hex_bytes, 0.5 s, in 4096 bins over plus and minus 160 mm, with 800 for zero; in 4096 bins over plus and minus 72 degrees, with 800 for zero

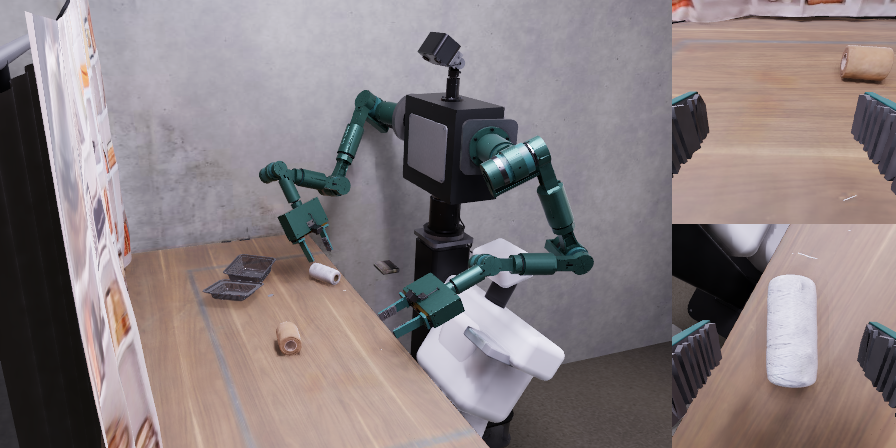R -53 767 1833, 43 88 -21, -65 14 -74, 80. L 137 751 1342, -87 38 -31, -34 -1 94, 80. Camera 866, 0 34 94, 100 0 0

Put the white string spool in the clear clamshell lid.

7BF82091B8017C97F8000800800800800800800000
